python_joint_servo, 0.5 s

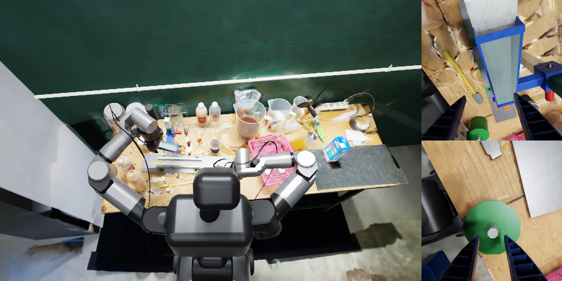R joints -85 -70 76 -137 96 -69 108, 260 -107 138, 7 19 -98, 94 -33 0, 34. L joints -105 82 -76 -92 109 93 -24, 409 267 306, 11 -4 -99, 97 -23 11, 67. Camera -181 -18 1344, 51 1 -86, -1 -100 -2
right.servo_j([-1.487, -1.229, 1.321, -2.394, 1.681, -1.206, 1.883])
right.gripper.move(0.034)
left.servo_j([-1.831, 1.424, -1.321, -1.613, 1.903, 1.622, -0.420])
left.gripper.move(0.067)

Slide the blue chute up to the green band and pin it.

left.servo_j([-1.883, 1.365, -1.416, -1.467, 1.960, 1.625, -0.398])
